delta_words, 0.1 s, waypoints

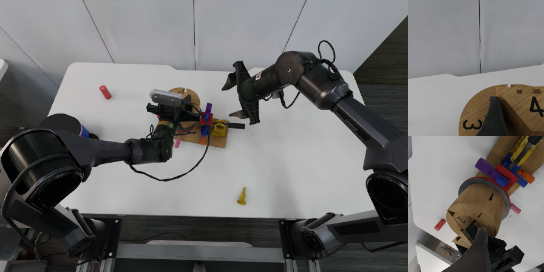R 86 486 353, -46 85 26, 28 41 -87, 71. L -68 546 407, 19 25 95, 98 1 -20, 54. Camera 765, 2 90 44, 100 -2 0

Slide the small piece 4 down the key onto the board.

R right 0 tipaway 0 open 1 L down 5 near 1 tipnear 1 cw 1 close 41
